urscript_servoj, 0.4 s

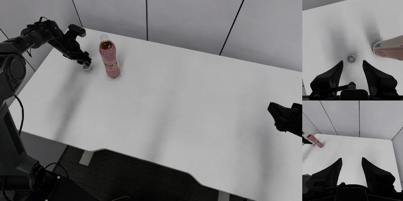R joints -17 63 -50 47 46 -54, 316 -286 290, 75 33 -57, 31 -94 -15, 55. L joints 16 122 -92 -15 47 39, 482 401 70, 33 -10 -94, -25 -97 2, 55. Camera 20 -39 696, 48 14 -86, 28 -96 0
servoj([-0.2971, 1.0984, -0.8791, 0.8217, 0.8069, -0.9435]) # right
rq_move(113) # right
servoj([0.2729, 2.1271, -1.6105, -0.2652, 0.8178, 0.6807]) # left
rq_move(114) # left

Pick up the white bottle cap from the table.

servoj([0.2565, 2.1462, -1.6791, -0.1538, 0.9214, 0.5719]) # left
rq_move(112) # left
